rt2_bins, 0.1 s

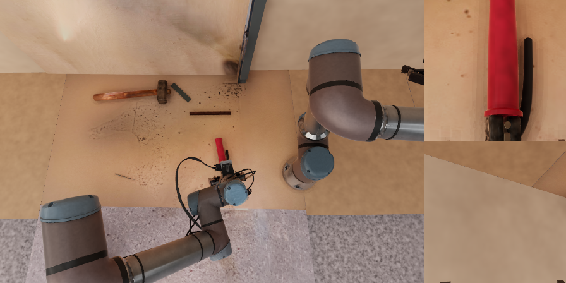R 144 -850 406, 85 0 -53, 2 100 3, 88. L 130 -167 26, 33 -10 -94, -27 -96 1, 88. Camera -16 -32 1103, 28 -13 -95, -43 -90 0

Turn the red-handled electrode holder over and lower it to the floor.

0 128 128 128 128 128 128 0 128 129 128 128 128 128 0
